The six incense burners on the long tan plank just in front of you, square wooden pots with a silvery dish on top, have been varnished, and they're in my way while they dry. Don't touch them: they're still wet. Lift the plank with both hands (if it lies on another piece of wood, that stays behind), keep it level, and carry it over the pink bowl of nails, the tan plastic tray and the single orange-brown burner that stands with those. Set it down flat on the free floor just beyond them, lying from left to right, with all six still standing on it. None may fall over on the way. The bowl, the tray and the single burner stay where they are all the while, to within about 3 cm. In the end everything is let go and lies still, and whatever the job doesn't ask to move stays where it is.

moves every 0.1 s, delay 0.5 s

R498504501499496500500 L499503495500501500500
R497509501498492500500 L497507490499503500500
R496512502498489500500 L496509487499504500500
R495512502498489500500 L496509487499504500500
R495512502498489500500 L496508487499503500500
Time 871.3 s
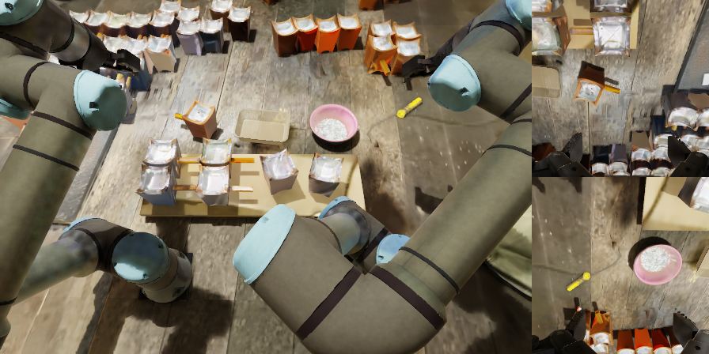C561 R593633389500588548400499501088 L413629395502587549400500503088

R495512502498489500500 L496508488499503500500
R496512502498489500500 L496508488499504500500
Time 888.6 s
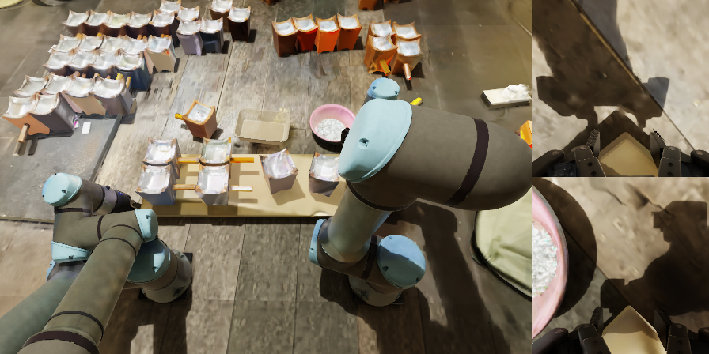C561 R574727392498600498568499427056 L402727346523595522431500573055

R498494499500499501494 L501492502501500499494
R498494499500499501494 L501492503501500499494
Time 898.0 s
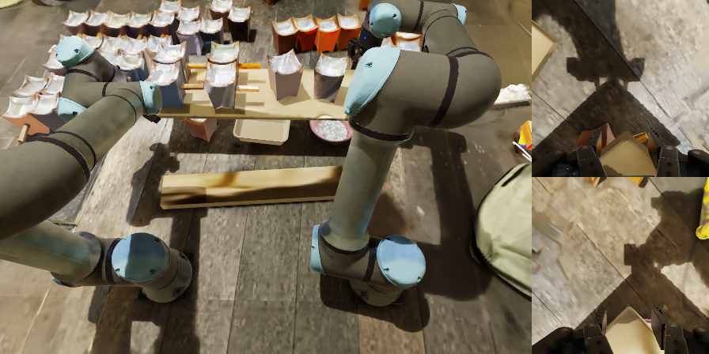C561 R582693460498600498567500426049 L408693418523595521432500573052

R496500516499499501470 L504497520501502499490
R496500516499499501471 L505497519
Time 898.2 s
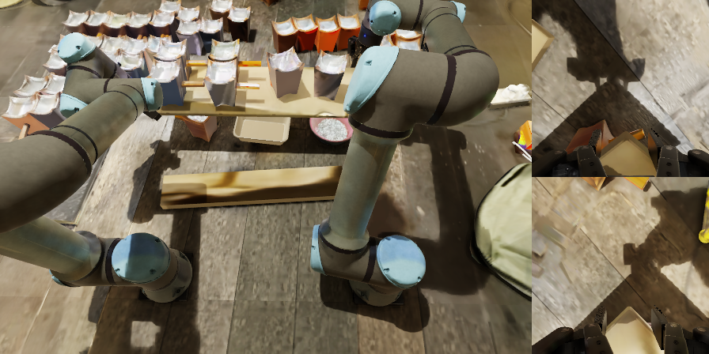C561 R582693463498600498567500426049 L408693420523595521432500573052

R495500514 L504498518
R495500514 L505498518
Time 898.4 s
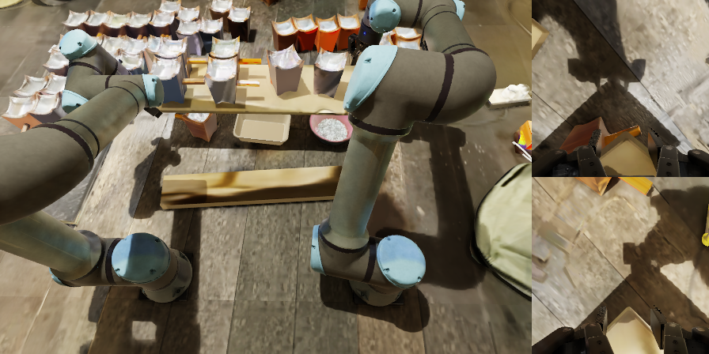C561 R583693466498600498566500425047 L409693423523595521432500573052

R495501515 L505498519
R496501516 L505498519
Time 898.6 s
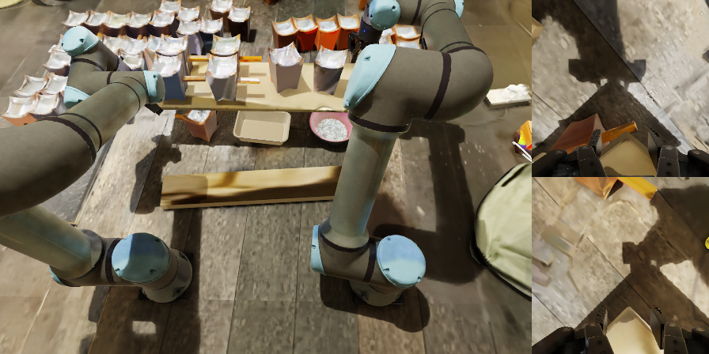C561 R583693469498600498566500425047 L409693427523595521432500573052

R496501516 L505497519
R496500515 L505497519
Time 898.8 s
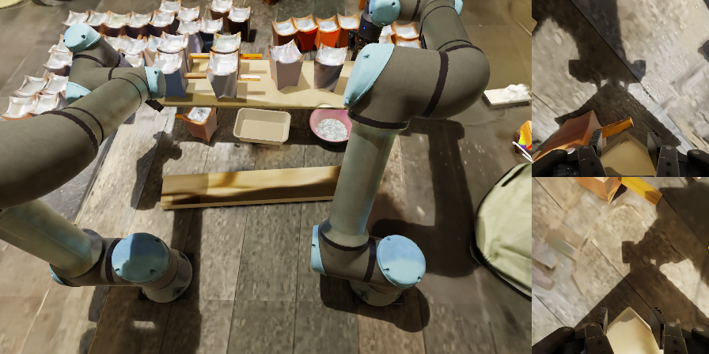C561 R583693472498600497567499425047 L409693430523595521433500574051

R496500516 L505497519
R495501516 L505498519
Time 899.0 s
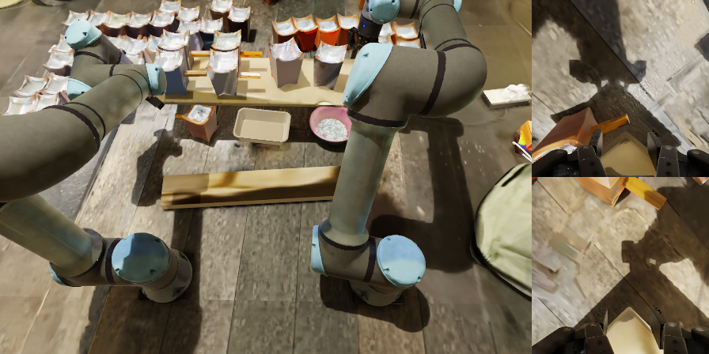C561 R583693474498600497567499425047 L409693432523595521433500574051

R495501515500500501490 L505498518
R496501514 L505498518
